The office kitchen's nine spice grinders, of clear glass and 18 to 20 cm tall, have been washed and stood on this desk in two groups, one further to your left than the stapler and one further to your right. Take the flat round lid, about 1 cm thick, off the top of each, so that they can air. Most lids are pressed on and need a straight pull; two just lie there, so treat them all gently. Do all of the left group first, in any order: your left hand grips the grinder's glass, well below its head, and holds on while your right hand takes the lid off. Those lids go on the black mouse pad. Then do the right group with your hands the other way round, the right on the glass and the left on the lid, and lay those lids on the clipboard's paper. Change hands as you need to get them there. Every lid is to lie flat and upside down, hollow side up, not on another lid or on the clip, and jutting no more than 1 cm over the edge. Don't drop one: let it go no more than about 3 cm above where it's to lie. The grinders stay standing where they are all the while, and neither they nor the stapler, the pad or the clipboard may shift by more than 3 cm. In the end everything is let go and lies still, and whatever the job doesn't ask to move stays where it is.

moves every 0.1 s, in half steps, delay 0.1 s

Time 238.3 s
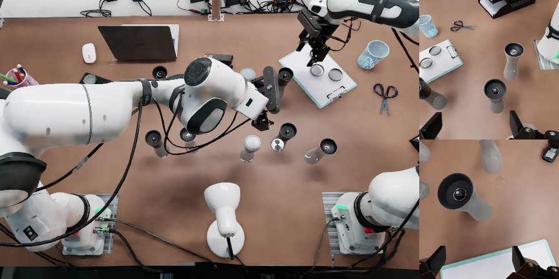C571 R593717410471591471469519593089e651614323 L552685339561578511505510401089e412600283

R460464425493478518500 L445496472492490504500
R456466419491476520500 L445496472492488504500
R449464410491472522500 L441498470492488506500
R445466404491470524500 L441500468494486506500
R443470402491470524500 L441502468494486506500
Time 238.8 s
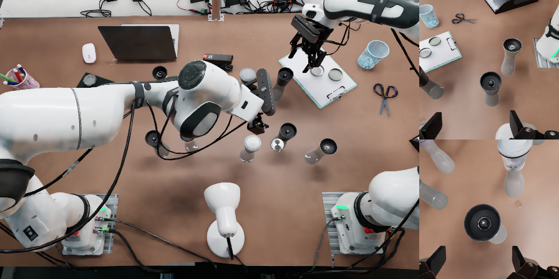C571 R583712397468587462451520585089e651611320 L546686335558580511512505401089e409598280

R451474408491472522500 L445502468496488506500
R451480408489472522500 L447506468496488508500
R449486408489472524500 L449508466498488508500
R451488412489474524500e481482479 L453508469498488508500
R449496412489474524500e482488487 L455512467498486508500
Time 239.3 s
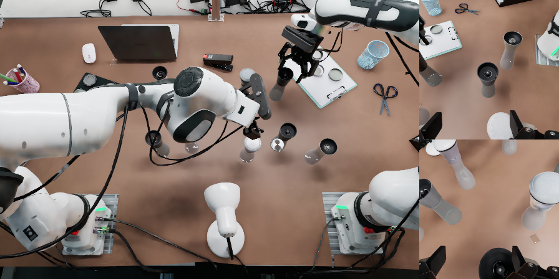C571 R574711384467582452436518575089e650610319 L542687332555583512518502402089e406596278

R447504410487472524500 L457514469498486506500
R443508408487472522500 L457516469498486506500
R437516408485472524500 L459518469500486506500
R433522410483472526500 L461518471500486506500
R434526418483474526500 L465516473500486504500
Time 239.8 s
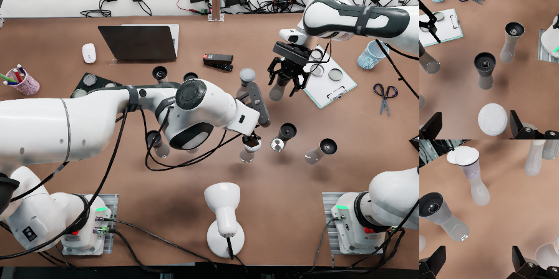C571 R566713370470576442423516561089e648611320 L539692327550585514526500403089e406596276

R434530420481476525500 L469518473500486504500
R436534422481476525500 L471518475502486504500
R444530432483480524500 L473516477502488502500
R444534430483480524500 L477518477500488502500
R444538430483478524500 L479522477500488502500
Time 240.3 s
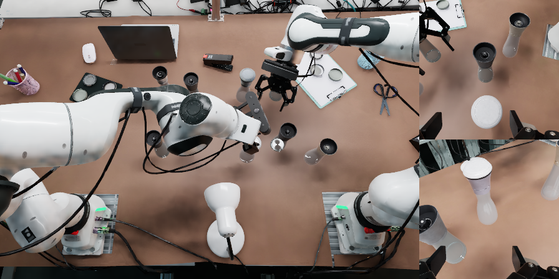C571 R556720356472568432413512547089e646616325 L537696323546587517534501406089e406596276

R450536436485480522500 L481520479500490500500
R454538439487482520500 L487522482500492500500
R460536447489484518500 L488522486500492500500
R465534455492486516500 L492522488500492500500
R471532461494486514500 L494520488500494500500
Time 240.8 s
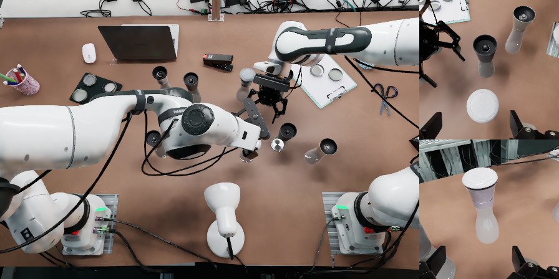C571 R549726345475559423407507536089e644622331 L536699321543588520540501408089e406596275

R477526471496490512500 L496518490
R481524477498490512500 L498518492
R483520481498492510500 L498516494500498498500
R485520482498492510500 L500514494
R485520482498492510500 L500514494498498498500
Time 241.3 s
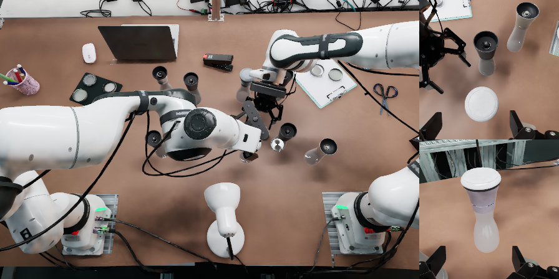C571 R547730340477556420405504530089e643626334 L536702320542589521542501409089e407596276

R485520482498492510500 L500512494
R485520482500494508500 L502512494
R484518486500494508500 L502510494498498498500
R486514488500496506500 L502508494
R490512492500496506500 L502506494
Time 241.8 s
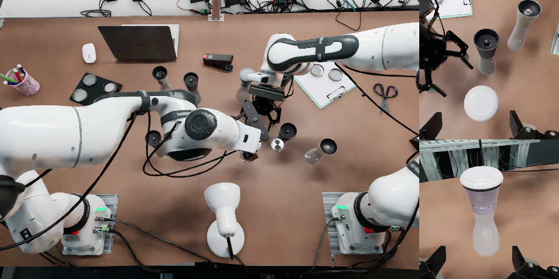C571 R546731338478555419404502528089e642628335 L535703320541589520543501410089e408596276

R490510494500498506500 L504504494
R492510496500498506500 L504504494
R492510494 L502504494
R492508494 L500504496
R494506496 L498504498
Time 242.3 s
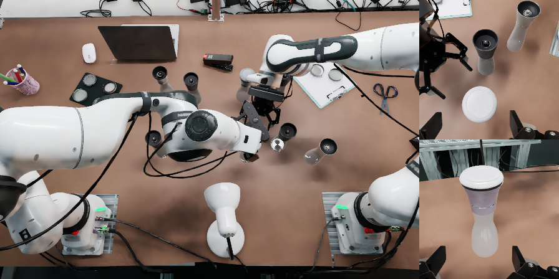C571 R545732337478554419404500527089e642628335 L536703319542589520543500410089e408596276

R496504498 L496502500
L496500500
R498496500 L496500498
R498494500 L496500498
R498494500 L496498498
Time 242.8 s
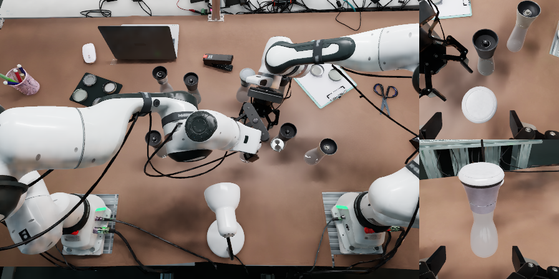C571 R544733337478554419404500526089e641629335 L536704319542589520543500410089e409597276

R498494500
R498494500
R498494500
R500496502
R500496502
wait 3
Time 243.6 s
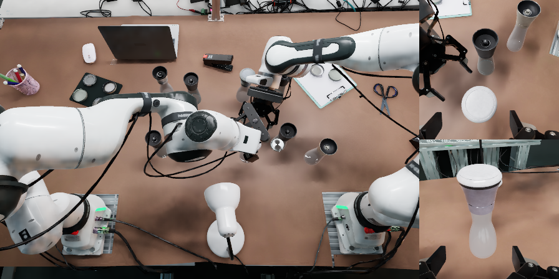C571 R544733337477554419404500527089e641629335 L536704319542589520543500410089e409597276

hold
R499510482 L500502500
R493522464 L504508502
R486538440 L510520504
R480550421 L516532506
R484542431 L516532506
